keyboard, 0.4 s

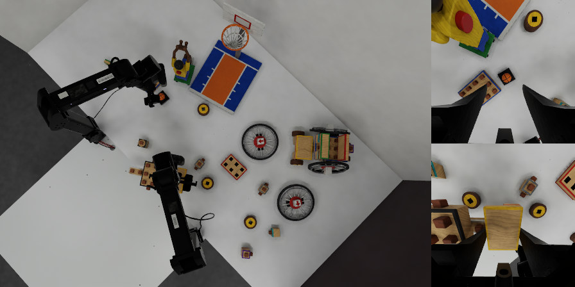R -151 1123 -24, 1 100 -4, 98 -1 -20, 63. L -232 1122 336, 23 97 5, 15 1 -99, 69. Camera 1233, 0 99 11, 100 0 0

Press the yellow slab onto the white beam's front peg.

R> d13 f9 s34 q24 x41 L> x1
